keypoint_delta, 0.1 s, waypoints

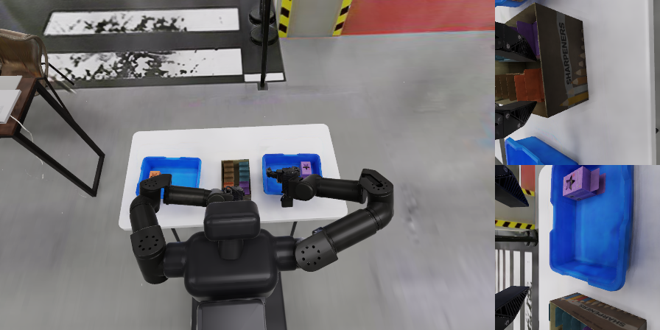R 172 1195 611, -4 74 67, -100 0 -6, 104. L -70 1289 534, -14 84 53, -99 -13 -5, 57. Camera 1397, 1 89 47, 100 -1 0

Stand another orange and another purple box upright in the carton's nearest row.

R500500500496501499505500500 L495454501497500500506501501
